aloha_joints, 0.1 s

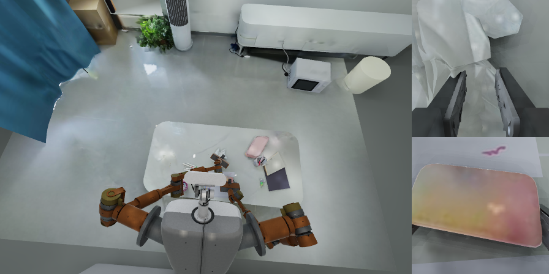R joints 128 -90 -108 -82 -30 48 51, 257 -195 19, 57 0 -82, 0 -100 0, 75. L joints 1 116 -22 -19 -18 47 -46, 431 -124 54, 30 -19 -94, -51 -86 1, 17. Camera 77 -2 1591, 34 2 -94, 8 -100 1
[0.010, 2.020, -0.378, -0.324, -0.319, 0.823, -0.800, 0.21, 2.237, -1.562, -1.893, -1.436, -0.529, 0.843, 0.891, 0.89]

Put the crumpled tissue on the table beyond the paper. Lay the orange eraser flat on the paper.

[0.009, 2.022, -0.378, -0.319, -0.320, 0.821, -0.799, 0.00, 2.237, -1.562, -1.893, -1.436, -0.529, 0.843, 0.891, 0.77]
